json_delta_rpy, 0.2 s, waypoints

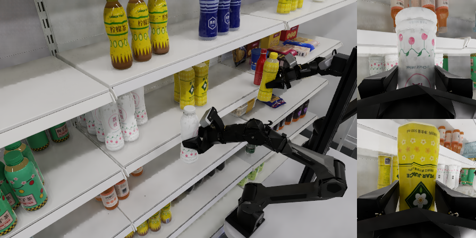R 224 -82 402, 68 63 -37, -69 72 -4, 55. L 214 397 360, 82 39 -41, -42 91 3, 56. Camera -262 885 928, 60 -55 -58, -68 -74 0

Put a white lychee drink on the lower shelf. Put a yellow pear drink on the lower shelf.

{"right": {"position": {"x": 6.4, "y": 8.6, "z": -93.5}, "rotation": {"roll": 0.1, "pitch": 3.5, "yaw": 0.4}, "grip": 0.45}, "left": {"position": {"x": 15.1, "y": 8.3, "z": -84.7}, "rotation": {"roll": -2.4, "pitch": 1.7, "yaw": 0.5}, "grip": 0.46}}
